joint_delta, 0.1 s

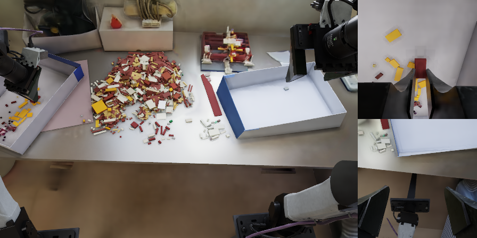R joints -11 86 110 -87 -6 -10, 275 -353 314, 46 1 -89, 1 -100 -1, 87. L joints 13 130 105 -53 13 35, 451 393 39, 24 -17 -96, -41 -91 6, 15. Camera -79 -9 730, 52 -9 -85, -8 -100 5

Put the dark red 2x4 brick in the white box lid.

L491495484580526521485
